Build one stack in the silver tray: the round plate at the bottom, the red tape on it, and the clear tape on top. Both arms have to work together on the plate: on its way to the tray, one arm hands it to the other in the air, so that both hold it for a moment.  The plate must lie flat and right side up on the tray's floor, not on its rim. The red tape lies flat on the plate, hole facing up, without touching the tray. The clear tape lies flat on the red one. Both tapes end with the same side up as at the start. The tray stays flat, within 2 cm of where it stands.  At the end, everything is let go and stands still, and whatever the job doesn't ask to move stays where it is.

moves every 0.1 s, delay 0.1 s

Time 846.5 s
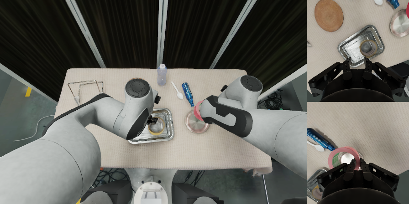C567 R578693312498600502581503441014e564555225 L490683301500600501590501457045e447552215

R536500535498491498490 L513530508499492500500
R537506539497491498490 L510526507499494500500
R537510541498492499490 L508523505499495500500
R531511536498493499490 L506518505499497499500
R528515534498494499490 L504513504
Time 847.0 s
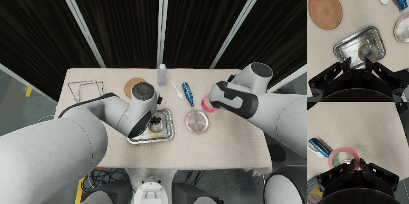C567 R591692326500600502588501452014e566559234 L493692302500600500593500464045e447554225

R525518530498494500490 L503509504
R517514522498496500490 L502507504
R513517517498497501490 L501506504
R509518512 L501506504
R506518509499498501490 L501506504
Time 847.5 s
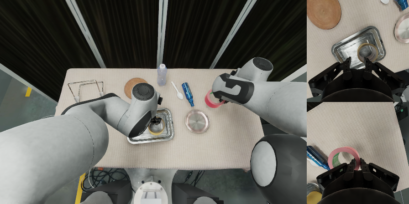C567 R597698333500600501590500456014e567564244 L494693302500600500594500465045e446554227

R505513507 L502506503
R504511506 L502505502
R503509505 L502504501
R503509504
R503509504
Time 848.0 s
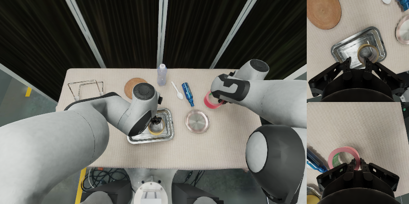C567 R598704334500600500591500458014e568568248 L494695303500600500594500466045e446555230

R503507504 L500498500
R503507504 L499497499
R503508504 L499498499
R503506504 L499498499
R503504504 L499498499
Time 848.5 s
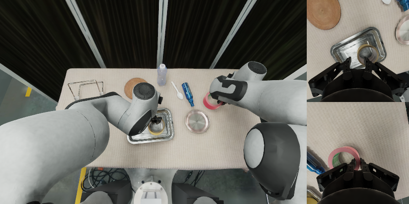C567 R598707334500600500591500458014e568569250 L494695303501600500594499466045e446555230

R503502504 L499498499
R503500504 L498498499
R503499504 L498498499
R502499502 L498498499
L498498499
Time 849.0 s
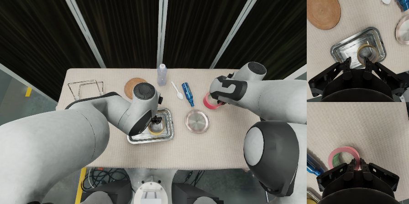C567 R599708335500600500591500458014e569570250 L494695303501600500594499466045e446555230

L499498499
L499498499
L499498499
L498499498
L498499498
L498500498
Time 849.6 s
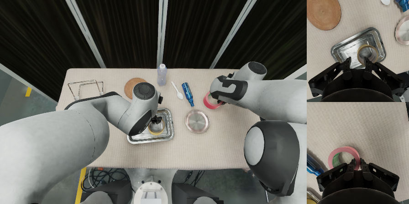C567 R599708335500600500591501458014e569570250 L494694304501600500594499466045e446555230

L498501497
L498501497
L499501498
hold
hold
hold
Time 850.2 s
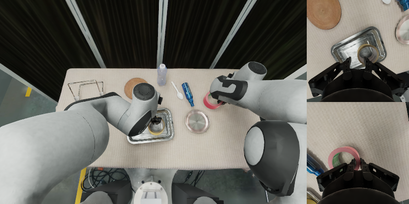C567 R599708335500600500591501458014e569570250 L494694303500600500594500466045e446555230

L501510501
L503521502
L504530502
L507538504
L509539505
L509537504498500497500
L510529505498500497460
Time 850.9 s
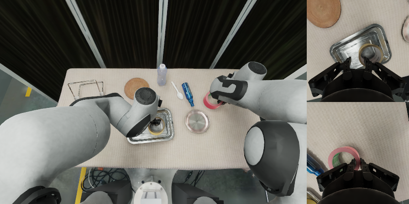C567 R599708335500600500591501458014e569570250 L493701302498600501594502466045e446557234

L510520507499500498460
L510512508500500498460
L509508508500500498471
L508507508500500498485
L507507507500500498490
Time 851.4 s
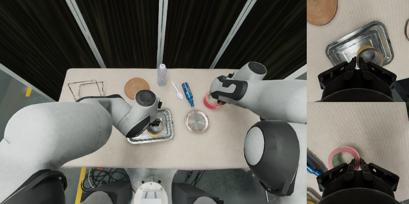C567 R599708335500600500591501458014e569570250 L493704302499600500594501466010e446558238

L506507506500500498490
L506506506500500498490
R500501500 L506501506
R500503500 L506496506
R500505500 L502487505
R500506500 L498478504
R500506500499500500524 L486470502500499499490
R500505501500500500524 L475465499500498499490
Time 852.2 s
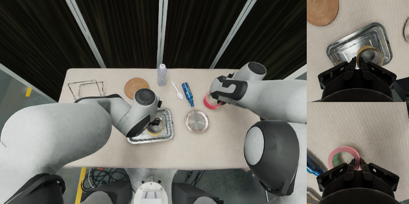C567 R599708335500600500591500458014e569570251 L493702302499600500594501467010e446557236

R500504501500500500524 L462470495
R500504502500500500513 L454476492500498499490
R500504502 L456484490500498499490
R500501502 L456491490500498499490
R500497502 L456495491500498499490
